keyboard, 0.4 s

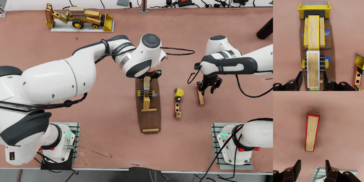R 406 956 300, 13 86 -49, 98 -4 18, 54. L 37 848 350, 0 100 0, 100 0 -2, 44. Camera 1057, -2 95 31, 100 3 0

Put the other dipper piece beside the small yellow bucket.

R> a1 f12 w2 e3
